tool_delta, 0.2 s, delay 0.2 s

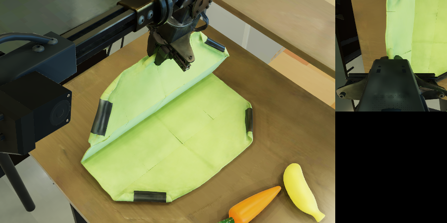R -11 452 458, -23 94 25, 61 34 -71, 9. Camera 615, 0 79 61, 100 0 0

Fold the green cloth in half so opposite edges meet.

R500560502532501502491
